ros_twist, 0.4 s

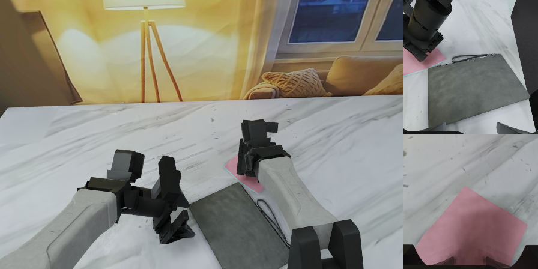R 626 -158 14, 67 -14 -73, -19 -98 2, 47. L 437 33 85, 14 -85 -51, -98 -18 2, 74. Camera 102 -7 696, 71 0 -70, -2 -100 -2

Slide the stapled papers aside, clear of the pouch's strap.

right_twist: {linear: {x: -0.048, y: -0.107, z: 0.004}, angular: {x: 0.01, y: -0.01, z: 0.01}}
right_gripper: {position: 0.050}
left_twist: {linear: {x: 0.000, y: 0.000, z: 0.000}, angular: {x: 0.00, y: 0.00, z: 0.00}}
left_gripper: {position: 0.074}
